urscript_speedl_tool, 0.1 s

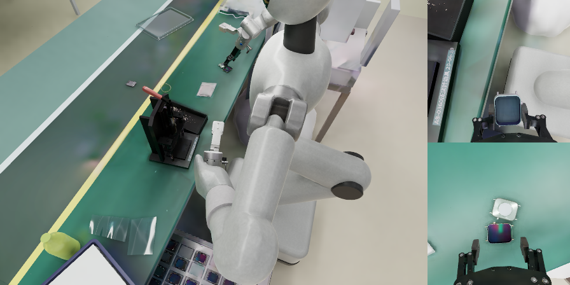R 87 854 1134, -32 91 28, 66 0 75, 61. L 7 884 541, 4 80 59, 100 2 -9, 38. Camera 1249, 0 82 57, 100 0 0

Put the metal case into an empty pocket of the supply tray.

speedl(in_tool([0.000, -0.009, -0.002, 0.00, 0.00, 0.00]), a=5) # right
rq_move(30) # right
speedl(in_tool([-0.255, 0.013, -0.078, 0.43, 0.06, -0.59]), a=5) # left
rq_move(159) # left
